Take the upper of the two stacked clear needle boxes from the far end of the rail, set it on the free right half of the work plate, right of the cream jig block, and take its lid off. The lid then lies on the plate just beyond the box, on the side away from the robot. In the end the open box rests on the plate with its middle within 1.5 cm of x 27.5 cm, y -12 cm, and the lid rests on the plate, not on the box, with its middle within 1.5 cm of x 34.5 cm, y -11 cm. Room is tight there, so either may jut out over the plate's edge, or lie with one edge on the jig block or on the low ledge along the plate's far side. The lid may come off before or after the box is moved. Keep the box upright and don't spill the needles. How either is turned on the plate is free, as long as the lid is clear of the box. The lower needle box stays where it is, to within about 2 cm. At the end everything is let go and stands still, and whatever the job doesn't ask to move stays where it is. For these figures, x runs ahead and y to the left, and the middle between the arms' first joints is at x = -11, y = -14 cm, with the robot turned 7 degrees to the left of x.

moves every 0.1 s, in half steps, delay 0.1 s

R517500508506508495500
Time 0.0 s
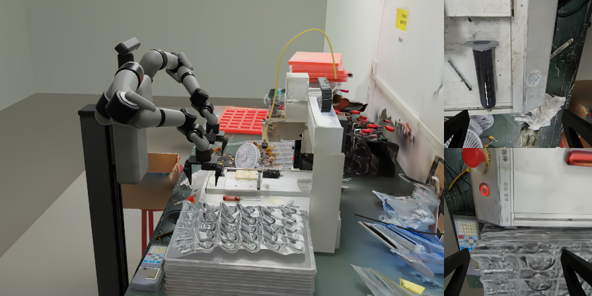C521 R481686647499600500599501490090e424600597 L487689735495600499401495511089e445601796

R536500516509514489500 L500498496
R557502526514522482500 L500498496
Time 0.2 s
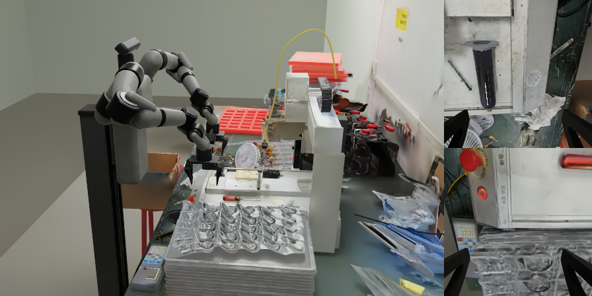C521 R485685649503600503599497486090e425601597 L487689735495600499401495511089e445601796

R559508530516528484500
R540508518511520489500e525518505
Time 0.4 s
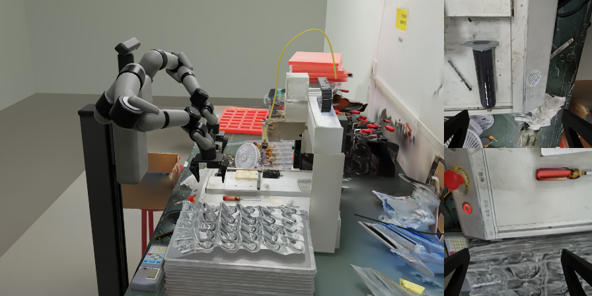C521 R492684652511599508597491476090e427605597 L487689735495600499401495511089e445601796

R538510520511518491500e523516508
R557502524514524484500
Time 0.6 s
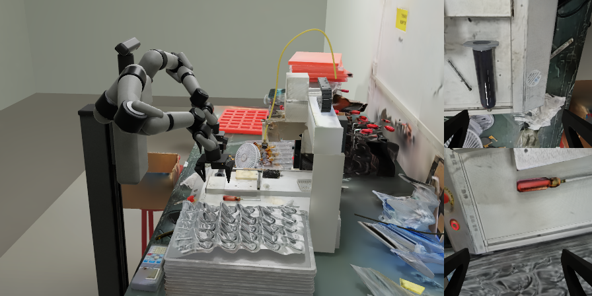C521 R493686654512599512595492470090e430608598 L487689735495600499401495511089e445601796

R554496520510518485500
R535512523513518491500
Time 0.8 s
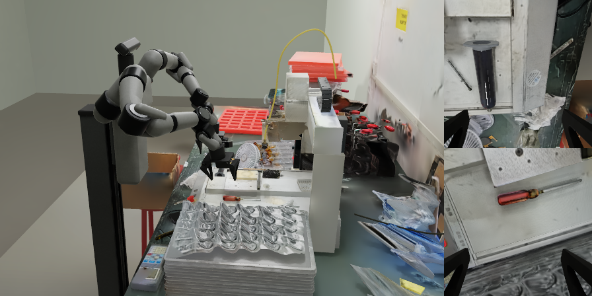C521 R502684657523596515592484463090e432611598 L487689735495600499401495511089e445601796

R547512525517524486500
R546506515511520487500e519532510
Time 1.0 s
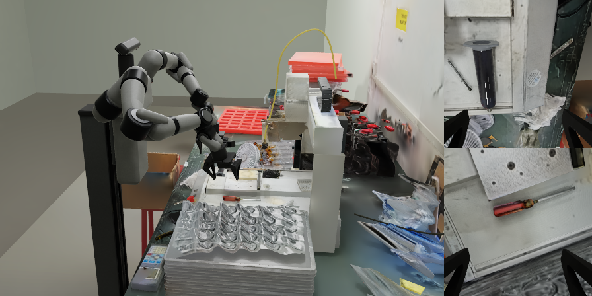C521 R507685659529594518588482455090e433616599 L487689735495600499401495511089e445601796

R539510522511518491500e520532514
R555504524515524486500
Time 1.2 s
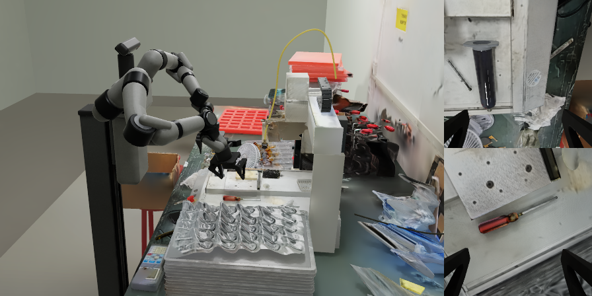C521 R509686660531593519585482450090e435620600 L487689735495600499401495511089e445601796

R548498521513518487500
R537510524513518491500
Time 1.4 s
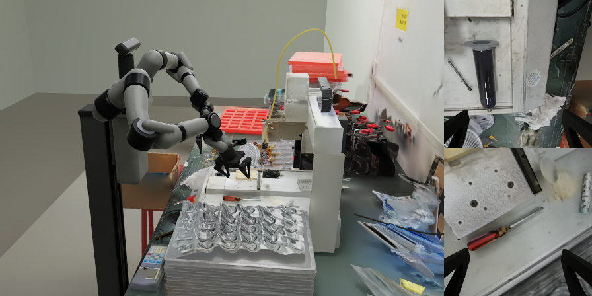C521 R516684663540589522579479443090e437624601 L487689735495600499401495511089e445601796

R553510525515524486500
R544506520513518489500
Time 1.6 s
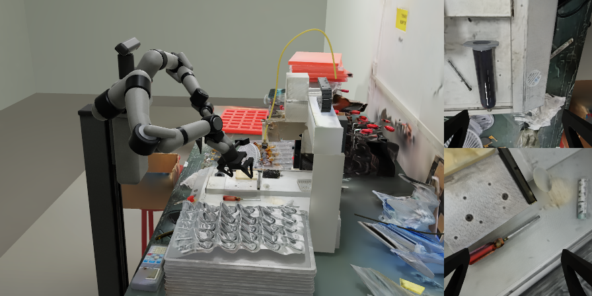C521 R521685665546586522573478436090e438630603 L487689735495600499401495511089e445601796

R539506524513518489500
R555506524516526484500
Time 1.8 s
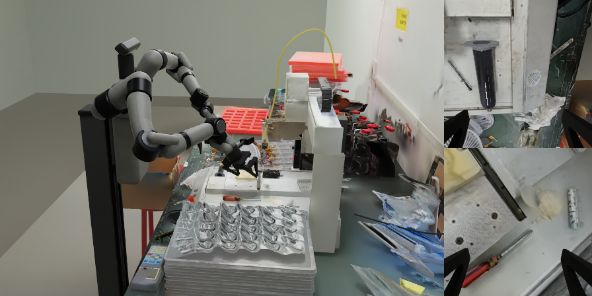C521 R524685667549584523569478431090e440636606 L487689735495600499401495511089e445601796

R545504523513518489500
R539510528515516490500
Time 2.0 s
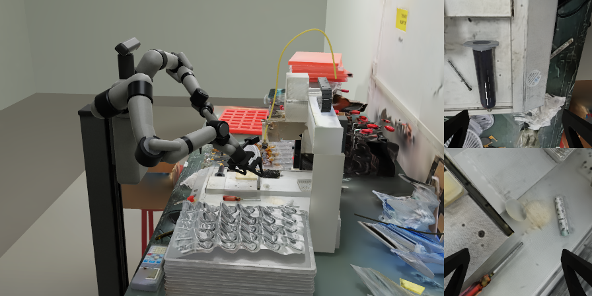C521 R530686670556580523562478425090e441640609 L487689735495600499401495511089e445601796

R557508524516524484500e504584558
R544506520513520487500e498582557
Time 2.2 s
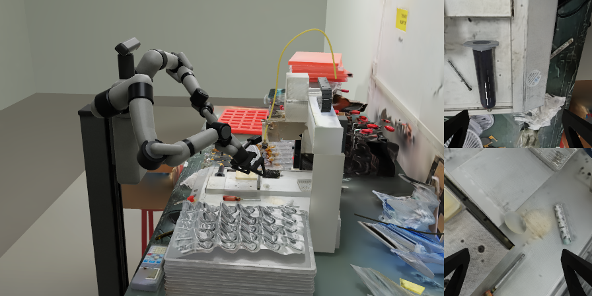C521 R536684671563574522555478419090e441647614 L487689735495600499401495511089e445601796

R535514528513518491500
R551514525515524486500
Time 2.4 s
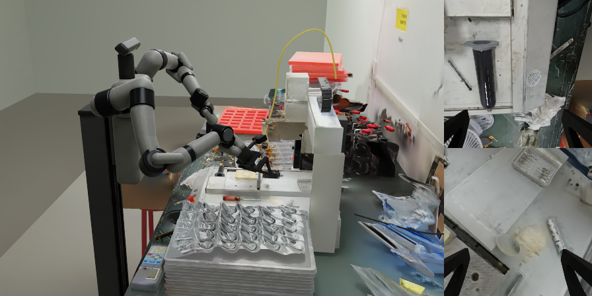C521 R539686674566572522550480416090e442654620 L487689735495600499401495511089e445601796

R546506517513520489500
R544506520513518489500e499554568
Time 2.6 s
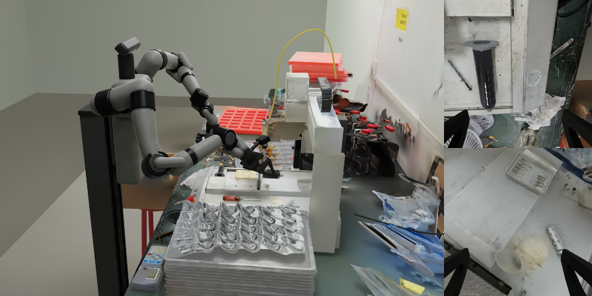C521 R544687677571568521543483411090e443658625 L487689735495600499401495511089e445601796

R560506516514526482500e499560589
R539514524515518490500
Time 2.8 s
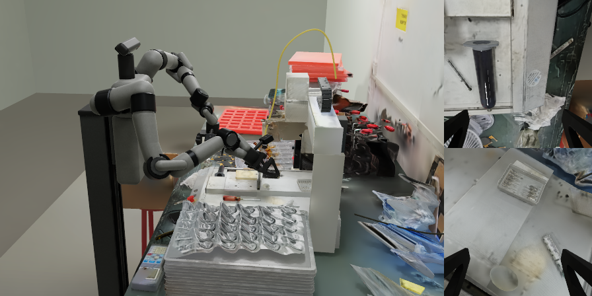C521 R551685676577561516533483407090e443663631 L487689735495600499401495511089e445601796

R537516528515516490500
R554512518514524484500
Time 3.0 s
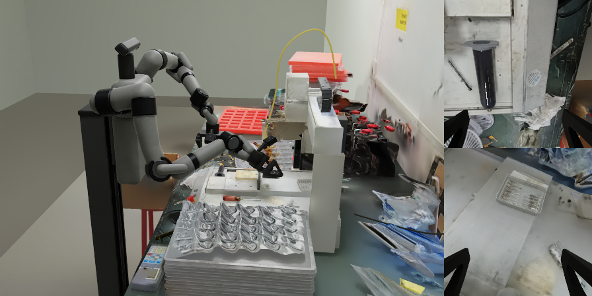C521 R554687680579559516529487405090e443666638 L487689735495600499401495511089e445601796

R544508518513520487500e500530580
R534510515511516491500e496528579
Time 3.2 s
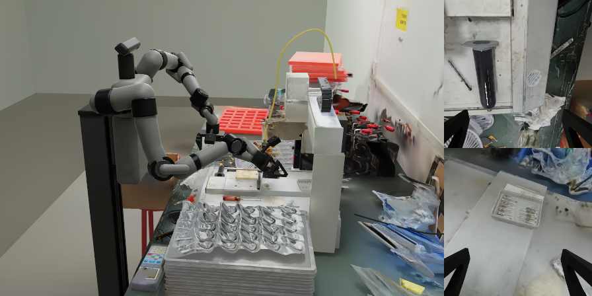C521 R559688681584553512521489403090e444668645 L487689735495600499401495511089e445601796

R534512515513516491500
R532512519511514491500
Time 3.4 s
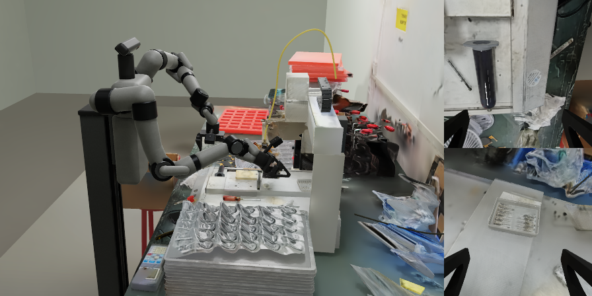C521 R563688683586549510516493402090e444670651 L487689735495600499401495511089e445601796

R527510507507514493500
R518508498504510498500e497508553
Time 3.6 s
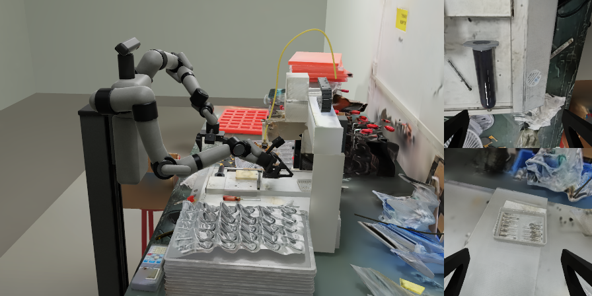C521 R566689685588547508512495401090e445670656 L487689735495600499401495511089e445601796

R514508501504508498500e494510555
R511510509508506497500
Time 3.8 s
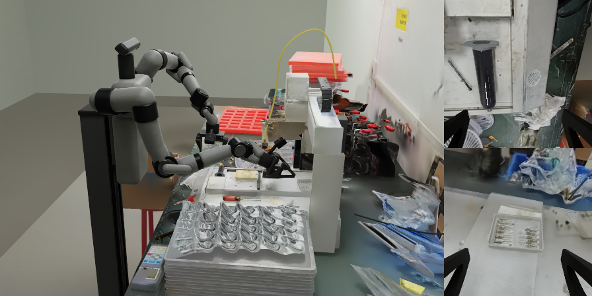C521 R567689684589546506509495400090e445670660 L487689735495600499401495511089e445601796

R511508509506506497500
R510508497502506498500
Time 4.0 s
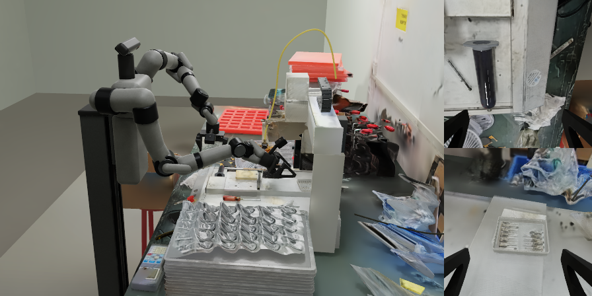C521 R569689686590544506508498400090e445670663 L487689735495600499401495511089e445601796

R508508495502506498500e494502541
R510506495502506498500e493502549
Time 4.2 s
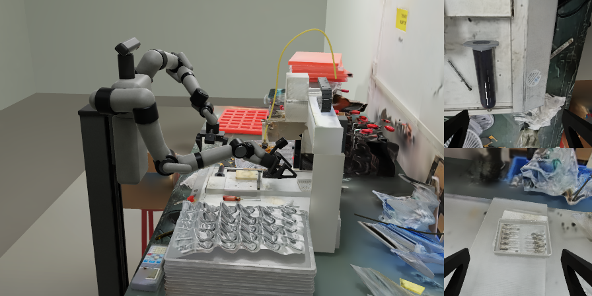C521 R570689685590543504506497400090e445670666 L487689735495600499401495511089e445601796

R507510505506506499500
R507506507504504498500
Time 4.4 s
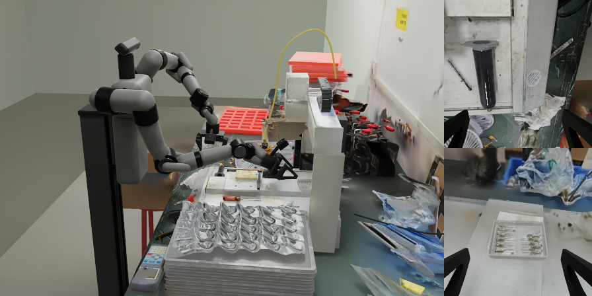C521 R571690686591542503504499400090e445670669 L487689735495600499401495511089e445601796

R504506500
R501508492e497500512
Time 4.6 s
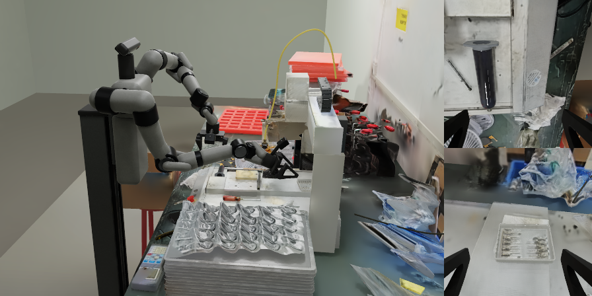C521 R571690687591542504504500400090e445670671 L487689735495600499401495511089e445601796

R499506492e497500512
R498506498
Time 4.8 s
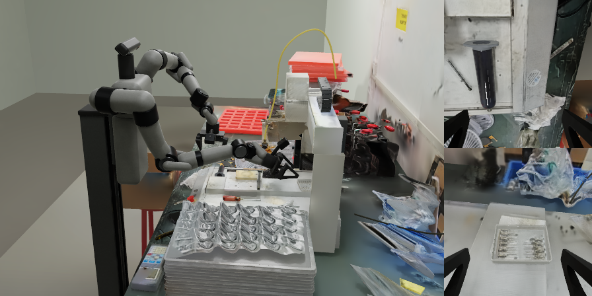C521 R571690686591542502503499400090e445670671 L487689735495600499401495511089e445601796

R498506496
R498504496
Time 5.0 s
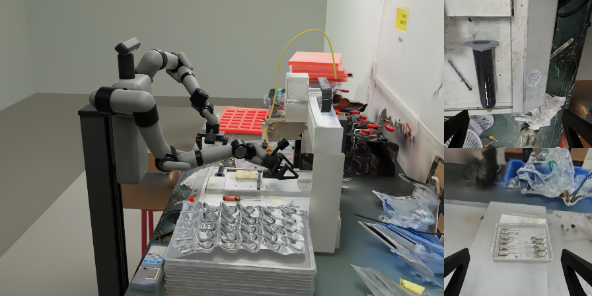C521 R571690686591542502503499400090e445670672 L487689735495600499401495511089e445601796

R498504498
R500504498
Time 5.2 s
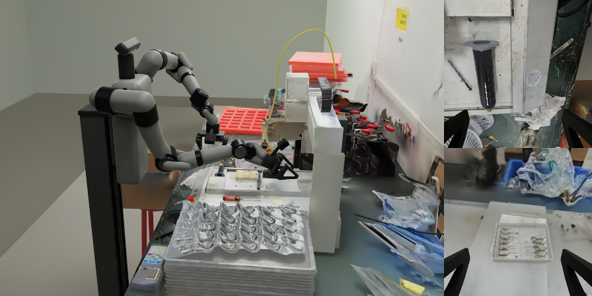C521 R571691686591542502503500400090e445670672 L487689735495600499401495511089e445601796

hold
hold
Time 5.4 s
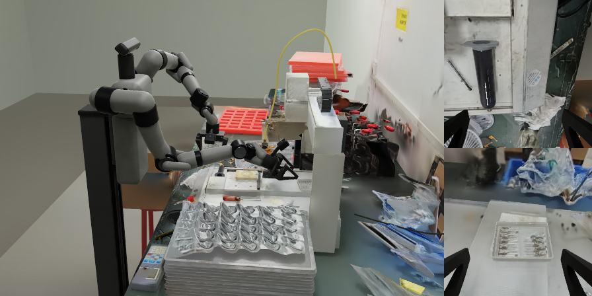C521 R571691686591542502503500400090e445670672 L487689735495600499401495511089e445601796

hold
hold
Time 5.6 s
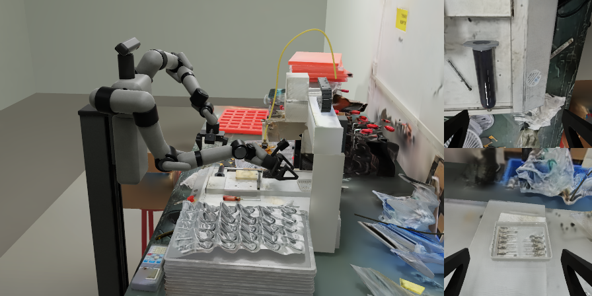C521 R571691686591542502503499400090e445670672 L487689735495600499401495511089e445601796

R514508497500500504500
R528514495501500506500
R536518494501500508500
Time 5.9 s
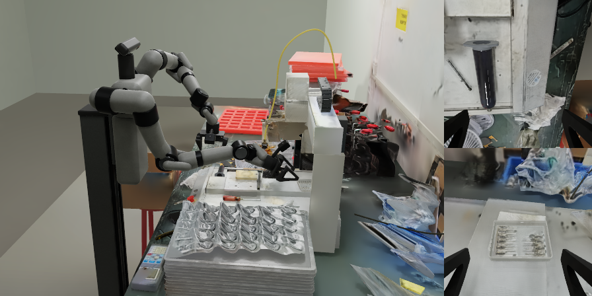C521 R573694685589545502502500400090e447668672 L487689735495600499401495511089e445601796

R536510500e538466516
R532506501500500504500e532468517
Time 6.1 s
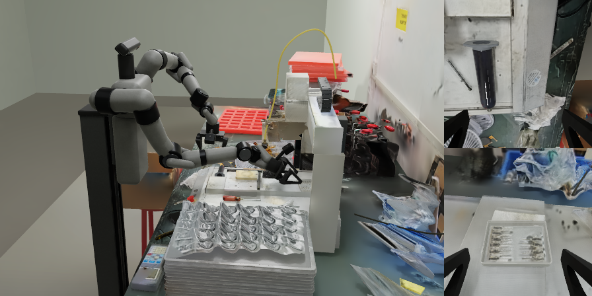C521 R577695684589546502502500400090e451665673 L487689735495600499401495511089e445601796

R524508503
R519504504500498504500
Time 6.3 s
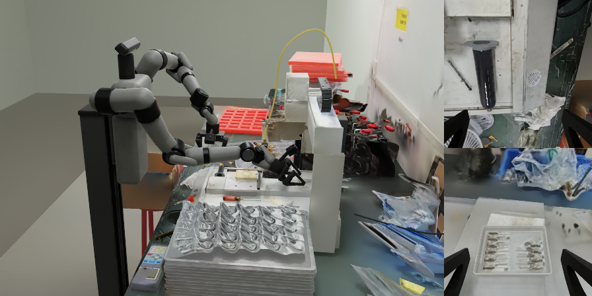C521 R579697684588548502502501400090e453662674 L487689735495600499401495511089e445601796

R516502500
R512504501
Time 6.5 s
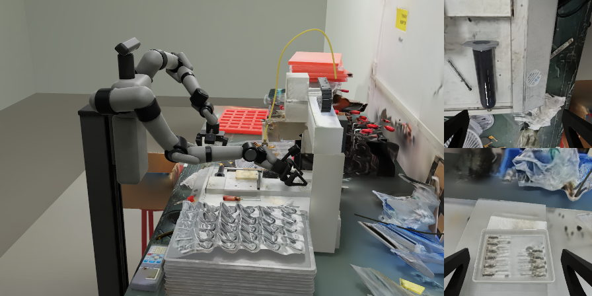C521 R581697684587549502502501400090e455660674 L487689735495600499401495511089e445601796

R510504503
R508506503
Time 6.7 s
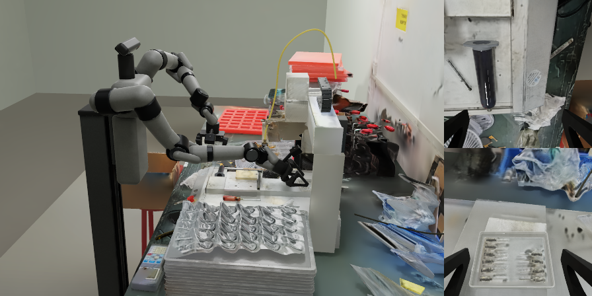C521 R581698684587549502502500400090e457659674 L487689735495600499401495511089e445601796

R508504501
R508504501
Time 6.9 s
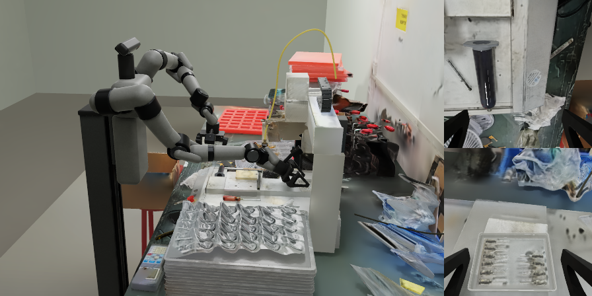C521 R582698684587549502502500400090e457658674 L487689735495600499401495511089e445601796

R508502503
R504500504
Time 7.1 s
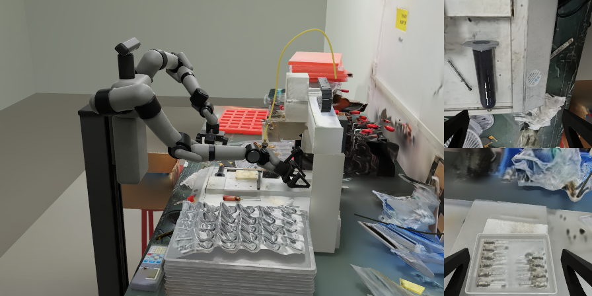C521 R583699684587549502502500400090e458657674 L487689735495600499401495511089e445601796

R502498504
hold
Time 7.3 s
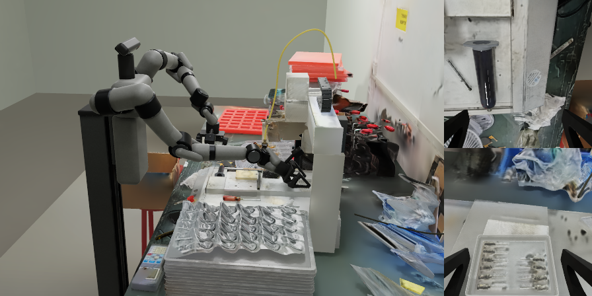C521 R583699684587549502503501400090e459657674 L487689735495600499401495511089e445601796

hold
R502506502
R502510504
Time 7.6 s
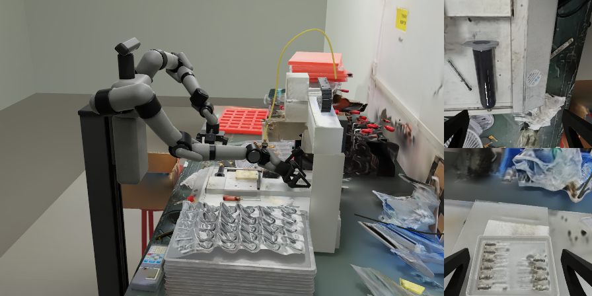C521 R583699684587548503503500400090e459656674 L487689735495600499401495511089e445601796

R500510504
R500508502
